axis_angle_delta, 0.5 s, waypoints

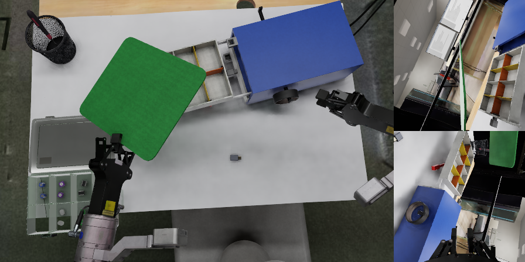R 356 -100 204, 52 74 -42, 24 35 91, 17. L 303 282 204, 97 -19 -13, -20 -41 -89, 2. Camera 204 146 816, 17 -1 -98, -6 -100 0

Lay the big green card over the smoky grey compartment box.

right position: 0.0 0.0 -0.1; rotation: -0.26 0.94 0.24 0.3; gripper: 1.8
left position: -13.7 10.1 -5.7; rotation: 0.49 -0.07 0.87 36.2; gripper: 0.0
